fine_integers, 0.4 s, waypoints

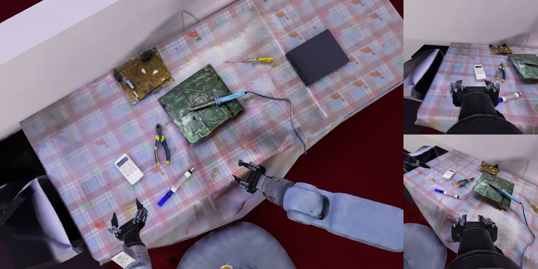R 411 -248 115, 47 23 -85, 53 -84 7, 43. L 504 144 115, 70 -2 -72, 3 -100 6, 88. Camera 481 -135 1089, 10 -7 -99, -52 -86 1
41089,-24838,11472,-28127,-8424,-8260,4323,50363,14415,11489,28710,761,11640,8773

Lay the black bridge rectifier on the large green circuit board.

41276,-27813,9380,-27738,-11924,-4947,4211,55989,11590,10145,30266,1895,8430,8612
